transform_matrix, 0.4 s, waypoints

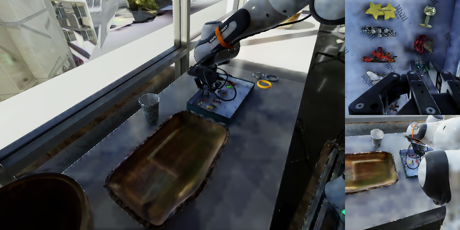R 639 -106 19, -1 0 -100, 98 18 -1, 24. Camera 203 568 574, 54 -53 -66, -72 -69 -4
matrix: -0.179 0.984 -0.010 0.639 0.984 0.179 0.004 -0.106 0.005 -0.009 -1.000 0.019; gripper: 0.024

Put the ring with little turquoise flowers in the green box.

matrix: -0.179 0.984 0.004 0.638 0.984 0.179 -0.005 -0.106 -0.006 0.003 -1.000 0.018; gripper: 0.000
